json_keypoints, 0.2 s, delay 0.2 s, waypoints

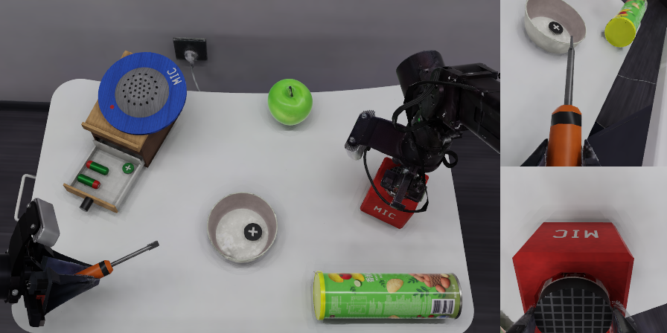R 358 -252 96, -1 0 -100, 89 -46 -1, 48. L 199 206 125, 15 -86 -49, -78 -41 48, 20. Camera 7 0 865, 43 -2 -90, 0 -100 2
{"right": {"points": [359.3, -252.0, 216.0, 328.4, -236.8, 96.1, 388.5, -267.9, 95.8]}, "left": {"points": [180.7, 309.2, 183.5, 183.0, 197.9, 134.4, 214.0, 214.2, 115.2]}}

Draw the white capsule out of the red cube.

{"right": {"points": [359.6, -252.6, 208.6, 331.9, -240.0, 89.0, 383.0, -266.6, 88.2]}, "left": {"points": [181.9, 309.2, 183.8, 190.7, 202.0, 129.7, 206.3, 210.0, 120.0]}}
